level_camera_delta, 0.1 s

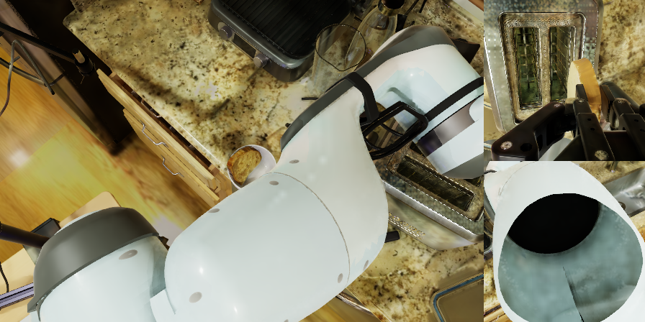R 372 708 258, 22 97 14, 52 -24 82, 19. Camera 1018, 0 96 28, 100 0 0

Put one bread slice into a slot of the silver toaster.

R496514496500500500499
